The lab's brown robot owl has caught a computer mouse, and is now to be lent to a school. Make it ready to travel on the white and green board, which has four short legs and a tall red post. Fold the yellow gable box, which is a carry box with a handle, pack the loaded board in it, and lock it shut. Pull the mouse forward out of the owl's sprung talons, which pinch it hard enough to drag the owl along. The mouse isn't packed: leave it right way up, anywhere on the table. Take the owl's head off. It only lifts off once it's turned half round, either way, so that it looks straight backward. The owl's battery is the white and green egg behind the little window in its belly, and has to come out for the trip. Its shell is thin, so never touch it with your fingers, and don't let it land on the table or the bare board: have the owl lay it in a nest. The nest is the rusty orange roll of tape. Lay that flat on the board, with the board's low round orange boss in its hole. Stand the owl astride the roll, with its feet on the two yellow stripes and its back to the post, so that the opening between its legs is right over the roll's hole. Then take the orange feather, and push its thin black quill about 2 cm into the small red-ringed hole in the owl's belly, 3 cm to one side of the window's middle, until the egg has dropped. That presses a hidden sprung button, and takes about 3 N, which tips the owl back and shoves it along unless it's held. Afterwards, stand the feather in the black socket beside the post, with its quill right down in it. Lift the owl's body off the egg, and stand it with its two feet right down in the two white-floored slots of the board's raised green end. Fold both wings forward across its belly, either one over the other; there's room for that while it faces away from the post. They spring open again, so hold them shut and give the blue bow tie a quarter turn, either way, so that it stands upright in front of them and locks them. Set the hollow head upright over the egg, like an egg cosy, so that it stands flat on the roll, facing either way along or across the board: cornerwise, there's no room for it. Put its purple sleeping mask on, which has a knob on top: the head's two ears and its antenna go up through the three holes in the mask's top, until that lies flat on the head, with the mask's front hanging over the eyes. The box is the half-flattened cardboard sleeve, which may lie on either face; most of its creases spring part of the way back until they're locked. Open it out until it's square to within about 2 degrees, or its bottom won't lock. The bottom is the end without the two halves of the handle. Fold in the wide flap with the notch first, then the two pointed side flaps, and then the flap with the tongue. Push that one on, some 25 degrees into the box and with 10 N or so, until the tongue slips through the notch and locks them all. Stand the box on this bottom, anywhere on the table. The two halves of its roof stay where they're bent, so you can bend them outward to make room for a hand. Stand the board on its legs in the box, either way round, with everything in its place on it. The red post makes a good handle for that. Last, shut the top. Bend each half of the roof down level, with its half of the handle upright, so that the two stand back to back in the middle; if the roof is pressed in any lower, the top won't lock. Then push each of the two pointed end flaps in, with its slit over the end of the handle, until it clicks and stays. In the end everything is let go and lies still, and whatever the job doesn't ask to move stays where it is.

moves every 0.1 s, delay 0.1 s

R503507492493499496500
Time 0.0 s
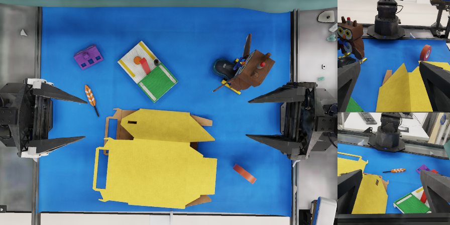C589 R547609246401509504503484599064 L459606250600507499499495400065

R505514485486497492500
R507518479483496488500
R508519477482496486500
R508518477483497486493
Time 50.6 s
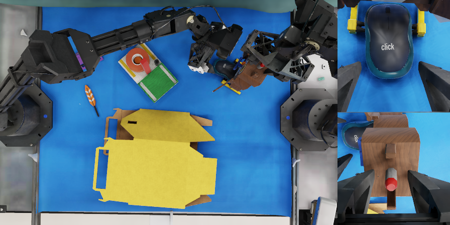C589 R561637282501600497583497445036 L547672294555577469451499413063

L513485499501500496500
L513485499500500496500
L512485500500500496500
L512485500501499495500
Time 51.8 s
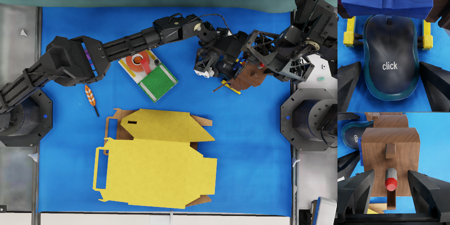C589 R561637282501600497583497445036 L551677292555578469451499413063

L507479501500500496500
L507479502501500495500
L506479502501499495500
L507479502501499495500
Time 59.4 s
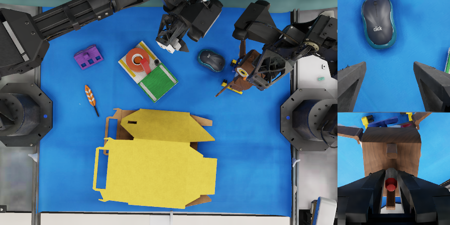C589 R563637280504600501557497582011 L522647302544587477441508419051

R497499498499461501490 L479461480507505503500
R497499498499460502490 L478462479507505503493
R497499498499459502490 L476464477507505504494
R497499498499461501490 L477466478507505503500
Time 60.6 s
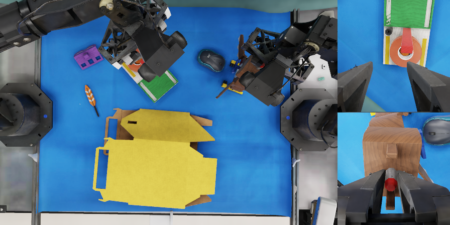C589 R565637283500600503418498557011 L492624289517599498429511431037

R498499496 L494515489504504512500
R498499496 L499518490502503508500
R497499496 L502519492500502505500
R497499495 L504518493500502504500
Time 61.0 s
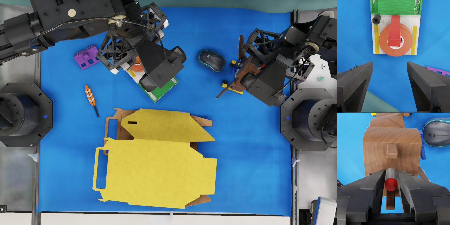C589 R565637283500600503417498556011 L489627288506600503426506433037

R497499496 L505516494500502503500
R498499496 L505514493
R497499496 L505514492500502502500
R497499496 L505513492
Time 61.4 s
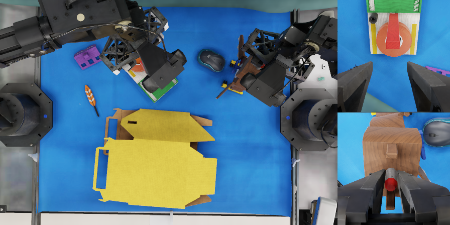C589 R565637283500600503417498556011 L489631288503600503426505433037

R498499496 L506513491499502502500
R498499496 L506511492
R497499496 L506508492
R498499496 L505505492
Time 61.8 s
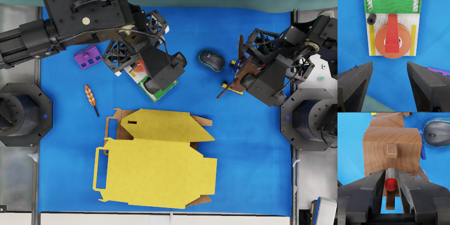C589 R565637283500600503417498556011 L489634288502600503426504433037

R498499496 L505505493
R497499496 L505505493
R497499496 L506504493
R498500496 L505505493
R498500496 L505505493
R498499496 L506504493
R498499497 L505505493
R498499497 L505504493
R498499497 L506504492
R498499497 L506504492
R498499497 L506504492
R498499497 L505504493
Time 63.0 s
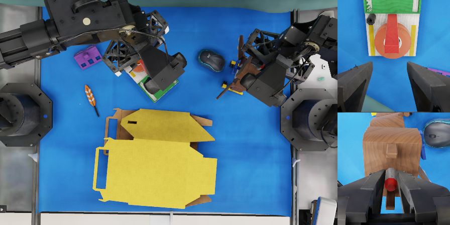C589 R565637282499600502417498556011 L489634288501600503426503433037

R498500497 L506504492
R498499498 L505503494
R499499497 L505502495
R498499498 L504502495
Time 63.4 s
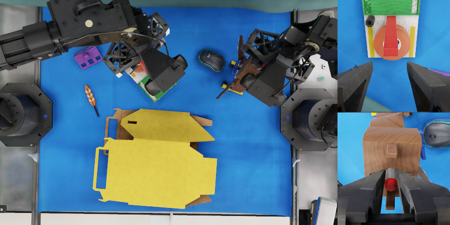C589 R565637282499600502417498556011 L489635287501600503425503434037

R498499498 L504502495
R498500498500492501490 L504502495
R498500498500484501490 L504502496
R498501498500479501490 L504502495
R498501498500477501490 L504501496
R499501498500485501490 L503500497
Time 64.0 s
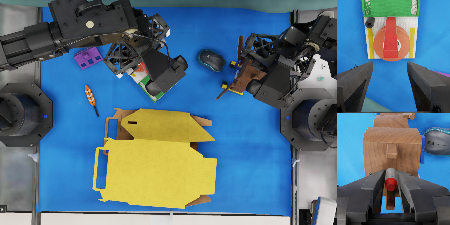C589 R565637283499600502408498538011 L489635287501600503425503434037

R499501498499494501490 L503500497
R499501498 L503500497
L503500497
R499501498 L503500497
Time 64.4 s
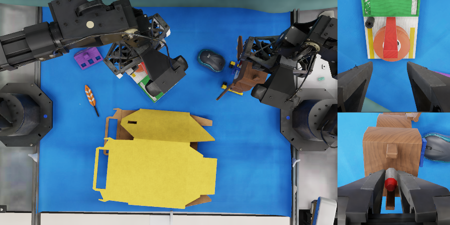C589 R565637283498600502405498530011 L489635287501600503425503434037

R500501498 L503500497
R499501498 L503500497
R499501498 L502500499
R499501498
R499501498
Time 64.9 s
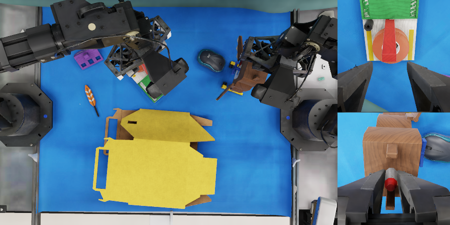C589 R565637283498600502405498530011 L490635286501600503425502434037

R500501498
hold
R500501498
R500501498
R500501498
R499501498
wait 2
L500511501
L499531501
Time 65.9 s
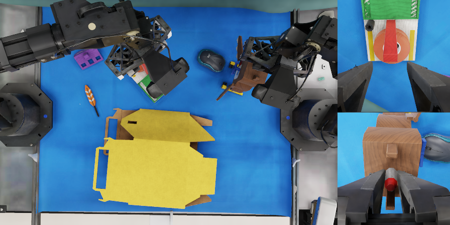C589 R565637283497600502405497530011 L490635286502600503425503434037

L498540500499499500500
L496529499
L496515499
L495506500
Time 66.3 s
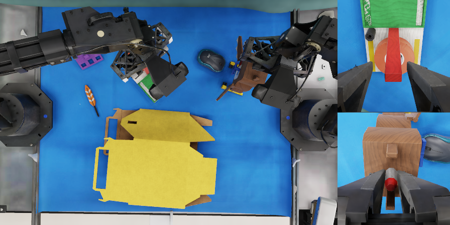C589 R565637282497600502405497530011 L491644286503600503425504434037

L495505500
L495505500
L495505500
L495505500
L495504499
L495504500
L497503500
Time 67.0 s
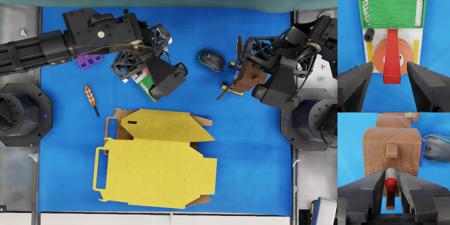C589 R565637282497600502405497530011 L491645286503600502425504434037

L497502500
L497502500
L497502500
L497502501
L497502500
L497502500
L498501501
L498501500
L498501500
L498501500
hold
L498501501
hold
L498501501
L498501501
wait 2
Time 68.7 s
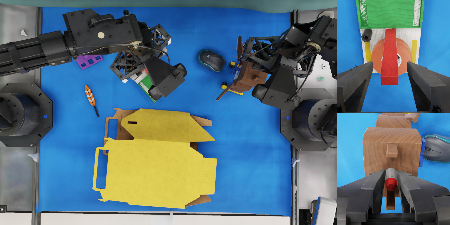C589 R565637282497600501405497530011 L490646285502600502425503434037

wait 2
R500498499 L500500500500500500464
R500495499 L500500500500500500464
R500491500 L500490500500500500477
R500489501 L500480500500500500483
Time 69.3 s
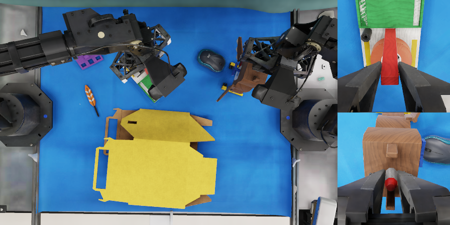C589 R565637282497600500405497530011 L490646285502600502425502434018

R499481503 L503476501500494500483
R498474505503499501490 L507473503501487498483
R498470505503499501490 L509480504501482498490
R498469505504500501490 L509486504501480498490
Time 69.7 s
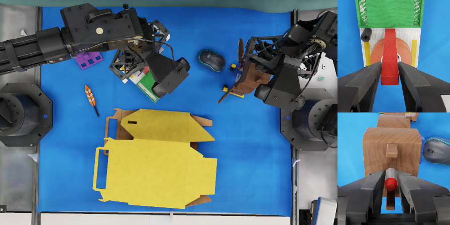C589 R565633281499600498405499530011 L490641286499600501432500426018

R498476505504500501490 L510491504501479499490
R498484506503500501490 L510494503501479499490
R498489506503500502490 L510495504501479499490
R498491506503500502490 L510494504501479499490
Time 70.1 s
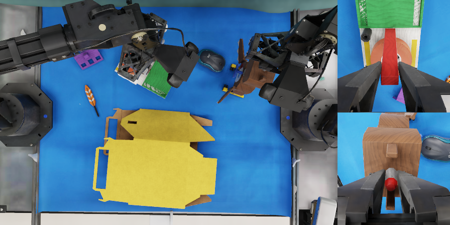C589 R565629281499600498405500530011 L491639287498600501455500411018

R499492507503500501490 L510494504501479499490
R499492507504500501490 L510494503501479499490
R499492507504500501490 L510494504501479499490
R498492506503500501490 L510494504502479499490
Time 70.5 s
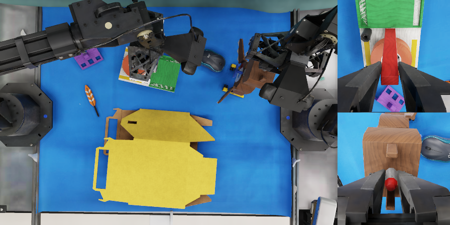C589 R565628281499600498404500530011 L493639289497600501481500402018

R498492507503500502490 L510494504502479498490
R499492506503500502490 L510494503502479498490
R498492506503500501490 L510493503501479498490
R499492507504500501490 L510493503501480499490
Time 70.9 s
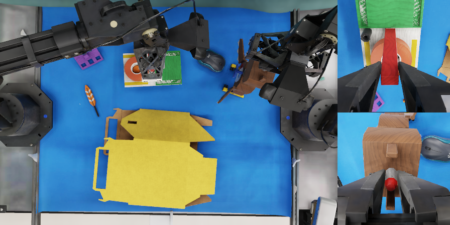C589 R565628280499600498404499530011 L495639290496600501509501400018

R499492506503500501490 L510494503501480499490
R499492506503500501490 L510494503502479499490
R499492507503500501490 L510493503502479498490
R499492507503500501490 L510493503502479498490
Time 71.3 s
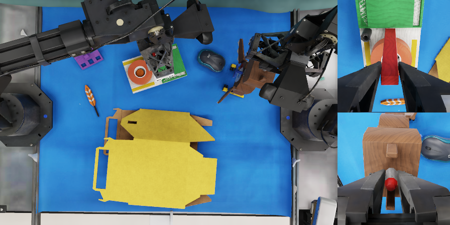C589 R565628280499600498404500530011 L496639292495600501535502407018

R498492506504500502490 L510493503502480498490
R499493506503500501490 L510493503502480499490
R498492506504500502490 L510493503502479499490
R499492507503500501490 L510493503502479498490
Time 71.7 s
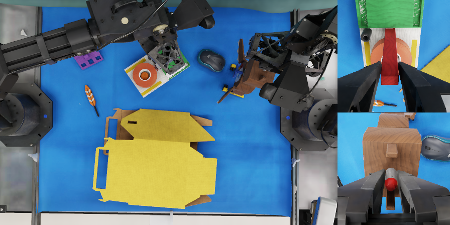C589 R565628281499600498404499530011 L497639293495600500560503420018

R499492506503500501490 L511492502502479498490
R499493506503500501490 L510493502502480498490
R499493507503500501490 L510493502502480498490
R499493507503500501490 L510493502502480498490
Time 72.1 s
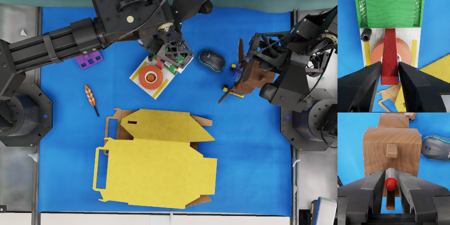C589 R565628281499600498404499530011 L498639294494600500579504439018

R499492506503500501490 L510493502502480498490
R498492506504500502490 L510493502502479499490
R499493506503500501490 L510493502502479498490
R498493506503500501490 L510494501502480498490
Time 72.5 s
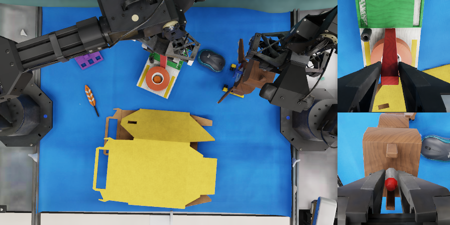C589 R565628281499600498404499530011 L500639294494600499593505463018

R499492506503500501490 L508499501502486498490
R499493506503500501490 L507504500502491498490
R499493506503500501490 L505507501502496498490
R499492507503500501490 L503509500
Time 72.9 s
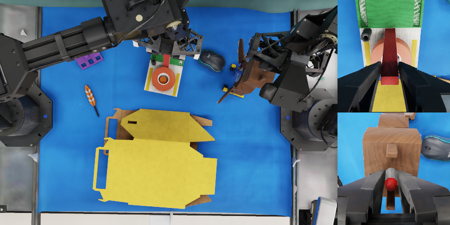C589 R565628281499600498404499530011 L501641295496600499598504481018

R499492507503500501490 L502510499
R499493507503500501490 L502508499
R499493507503500501490 L502507499
R499493506503500501490 L502506499
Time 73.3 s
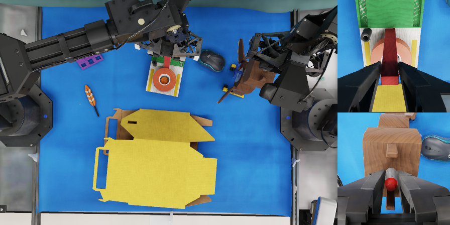C589 R565628280499600498404500530011 L501645295496600499598504481018

R499493507503500501490 L502506499
R499493506503500501490 L501506499
R499493506503500501490 L501507499
R498492507504500502490 L501506498
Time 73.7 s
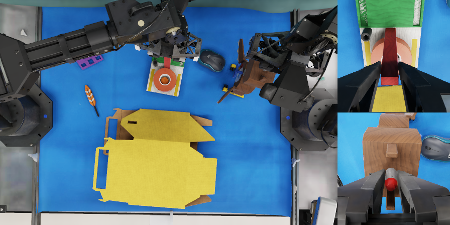C589 R565628280499600498404500530011 L501646295497600499598503481018

R499493506503500501490 L502506499
R499493506503500501490 L502506499
R499493506503500501490 L502506499
R499493507503500501490 L502506499
R499493507503500501490 L502506499
R499493506503500501490 L502506499
R499493506503500501490 L502506499
R499493506503500501490 L502506499
R499493506503500501490 L501506499
R498493506503500501490 L502506499
R498493506503500501490 L502506499
R499493507503500501490 L502506498
R499493506503500501490 L502506499
R499478506507501508490 L501506499
R498463505511502515490 L502506499
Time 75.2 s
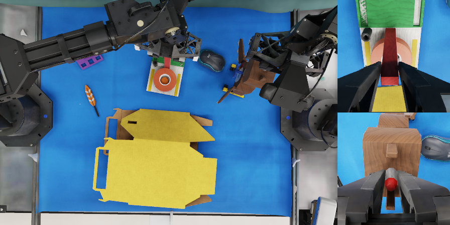C589 R565628281498600499404498529011 L501646295497600500598503481018

R498453503513501519490 L501506499
R498449501514500520490 L502506499
R498451497514498521490 L502506499
R498453492514496520490 L502506499
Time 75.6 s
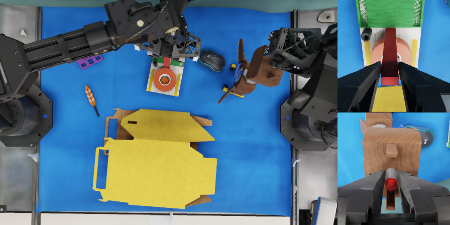C589 R566616279478597510407476528011 L501646295497600500598503481018

R499468481513492518490 L502505499
R501483471511488516490 L501506499
R502502468507487510490 L502505499
R503514470504487505490 L502506499
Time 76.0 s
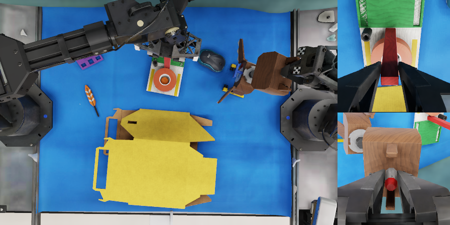C589 R566607271457589517412455513011 L501646295497600500598503481018

R502521474503488502490 L501507499
R502526477502489499490 L502507499
R501529480502489497490 L502506498
R501530482501490496490 L502505499
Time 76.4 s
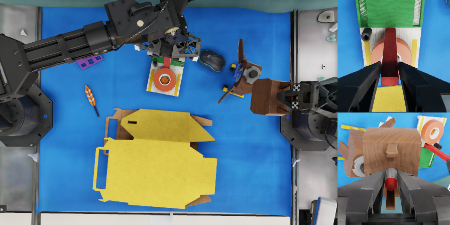C589 R568616260453588511412453498011 L501646295497600500598503481018

R501532485501491494490 L502505499
R501535487501492491490 L501506499
R500535489501493490490 L502505499
R499537491500494488490 L502505499
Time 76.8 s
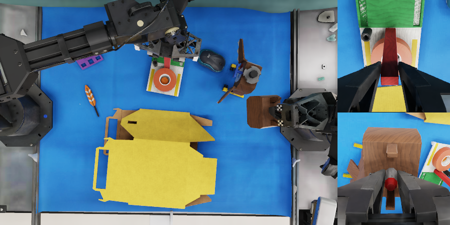C589 R569628254460592505409461488011 L501646295497600500598503481018

R499538494500495486490 L502505499
R499534496501496487490 L502505500
R500535498501497486490 L502506499
R500536498501497484490 L502506499
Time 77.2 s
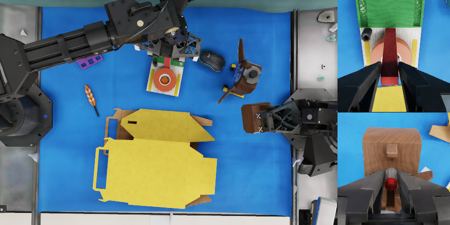C589 R569641250476597501404476484011 L501646295497600500598503481018

R499529501501498486490 L502506498
R499525501501498489490 L501506499
R498522502501499491490 L502506499
R498521502502499492490 L502505499
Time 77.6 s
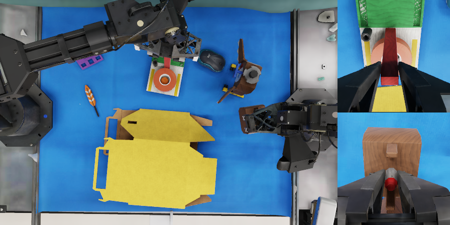C589 R569651250492600500402492482011 L501646295497600500598503481018

R499518502502499493490 L502506499
R499512503502498496490 L501506499
R498509503 L501507499
R499508504 L502505499
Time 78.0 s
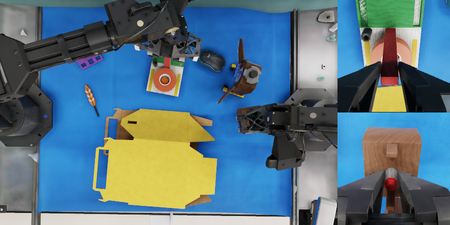C589 R569657249499600499402499482011 L501646295497600500598503482018

R498508504 L502506499
R498508504 L502505499
R499508503 L501506499
R499508503 L502505499
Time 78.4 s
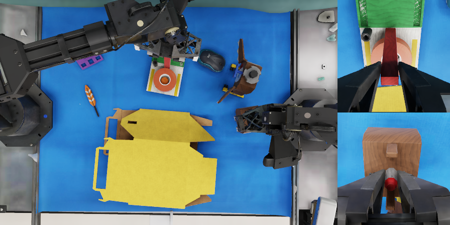C589 R568660249499600500402499482011 L501646295497600500598503482018

R499505504 L502505500
R498502504 L502506498
R498500503 L502505499
R498500503 L501507499
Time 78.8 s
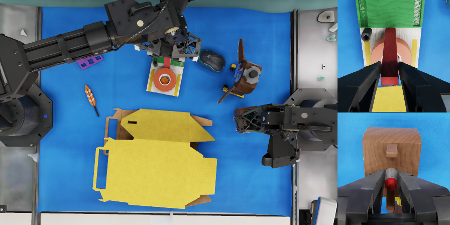C589 R569662249499600500402499482011 L501646295497600500598503482018

R498499503 L502507499
R498499503 L502505499
R498499503 L501507499
R498499503 L502506499
R498499504 L502506499
R498499503 L502506499
R498499503 L502506498
R498499503 L502507499
R498499503 L502505499
R499500504 L502505499
R498499503 L502505498
R498499503 L502506499
R498499503 L502505499
R498502503 L502505499
R498505503 L502505499
R499506503 L501506499
R499507504 L502505499
R499508503 L502505499
R499507503 L502505499
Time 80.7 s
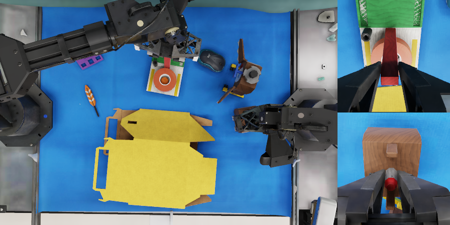C589 R569664249499600500402499482011 L501646295497600500598503482018

R499504503 L501506499
R499502503 L502506499
R498501503 L502506499
R498502503 L502505499
R498502503 L502505499
R499502503 L501506499
R498501503 L502506499
R498502503 L502506499
R498501503 L502505499
R498502503 L502506499
R499502504 L501507499
R498502503 L502505499
R498502503 L502506499
R499502504 L502506499
R498502503 L502506499
R498502503502499499520 L501504499
R498502503501499499520 L502503499
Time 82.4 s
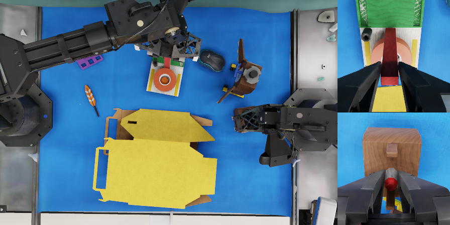C589 R569665249499600500402499482013 L501646295497600500598503482018

R499486503501499499516 L502501499501501501519
R498470503 L502502499501501501519
R495462505502506504500 L502487499501501500516
R494462506502512508500 L503468499
